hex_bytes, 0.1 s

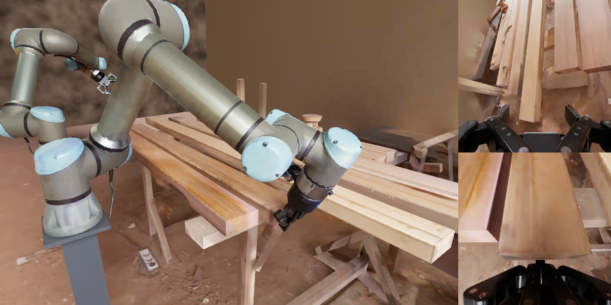R 149 444 644, -22 89 41, 84 -4 54, 1. L -760 253 1917, 75 66 3, -56 66 -50, 88. Camera 463, 0 34 94, 100 0 0

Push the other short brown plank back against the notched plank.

8177EF80A800800800FFF800800800800800800000
